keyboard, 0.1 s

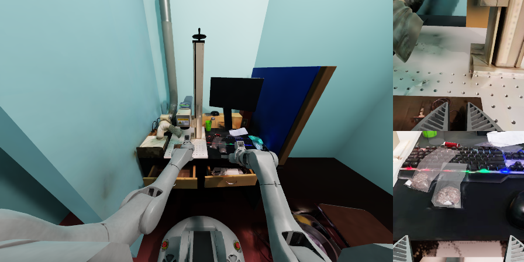R 254 569 619, 0 66 75, 100 2 -1, 119. L -76 574 769, -6 50 86, 100 -1 8, 21. Base. Camera 608, 0 49 87, 100 0 0

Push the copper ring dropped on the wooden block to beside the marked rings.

-
